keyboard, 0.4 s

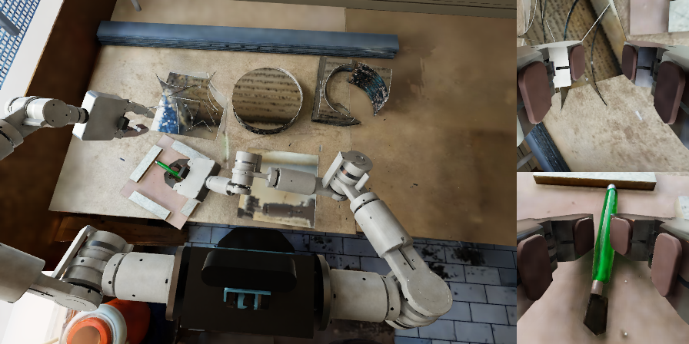R -368 1067 349, -72 61 34, 44 2 90, 21. L -443 955 527, 30 86 42, -51 51 -69, 51. Camera 1088, 1 95 31, 100 -1 0

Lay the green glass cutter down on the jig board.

R> d1 f1 w1 z11 L> x1
